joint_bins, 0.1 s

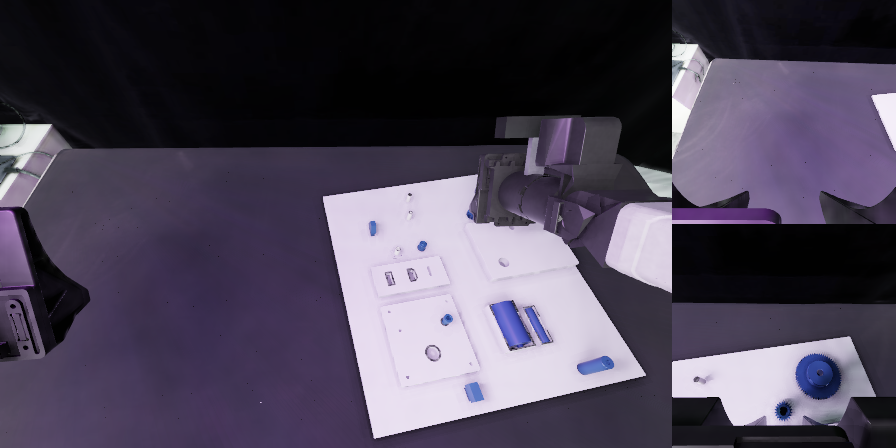R joints -2 115 77 -4 0 0, 514 -272 50, 75 -4 -66, -4 -100 1, 37. L joints 0 71 71 -42 -1 1, 332 256 214, 74 2 -68, 1 -100 -2, 73. Camera 215 6 491, 55 -5 -84, -8 -100 1

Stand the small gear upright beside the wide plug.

130 128 128 128 131 127 125 128 128 128 128 128 128 255
